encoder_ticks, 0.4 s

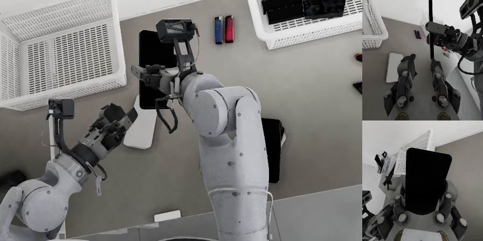R joints -74 -97 81 -101 -55 -2 62, 492 16 206, 58 69 -44, 37 -70 -61, 92. L joints 105 -76 -70 -124 50 8 -24, 385 66 203, 81 -49 -32, -24 -78 58, 35. Camera 153 -196 890, 29 19 -94, 6 -98 -19
1211,946,2968,901,1420,2022,2748,92,3242,1185,1248,634,2613,2145,1778,35

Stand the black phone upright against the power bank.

1231,949,2943,917,1426,2043,2730,51,3273,1167,1247,640,2587,2094,1844,30
